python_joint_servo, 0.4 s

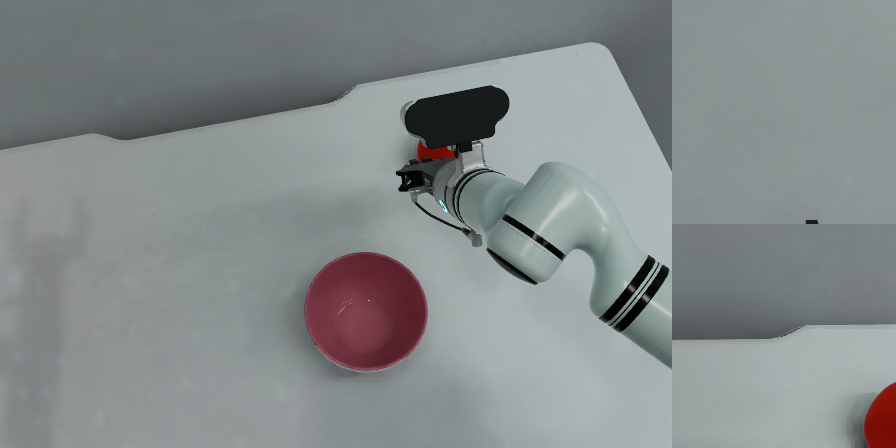R joints 30 110 -113 -78 6 57 44, 498 -190 101, 64 0 -76, 0 -100 -1, 8. L joints -14 -119 78 31 11 62 -33, 508 302 259, 96 -15 22, -19 -97 17, 62. Camera 116 13 811, 42 -10 -90, -24 -97 0
right.servo_j([0.529, 1.926, -1.972, -1.360, 0.112, 0.991, 0.769])
right.gripper.move(0.008)
left.servo_j([-0.244, -2.068, 1.360, 0.540, 0.187, 1.085, -0.582])
left.gripper.move(0.062)

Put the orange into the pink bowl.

right.servo_j([0.471, 1.913, -1.942, -1.525, 0.056, 1.160, 0.838])
right.gripper.move(0.052)
